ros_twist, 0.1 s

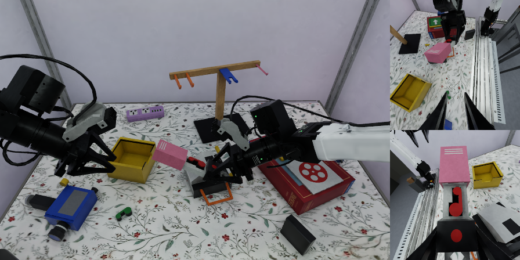R 237 -33 168, -6 88 -47, 96 -7 -26, 50. L 181 188 259, 12 -72 -68, -98 -19 3, 30. Camera -166 0 647, 76 2 -65, 1 -100 -1

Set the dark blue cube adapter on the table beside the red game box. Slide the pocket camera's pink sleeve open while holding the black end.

right_twist: {linear: {x: -0.069, y: 0.039, z: -0.102}, angular: {x: -0.44, y: -0.12, z: 0.11}}
right_gripper: {position: 0.035}
left_twist: {linear: {x: -0.033, y: 0.023, z: -0.088}, angular: {x: 0.71, y: 0.10, z: -0.13}}
left_gripper: {position: 0.030}
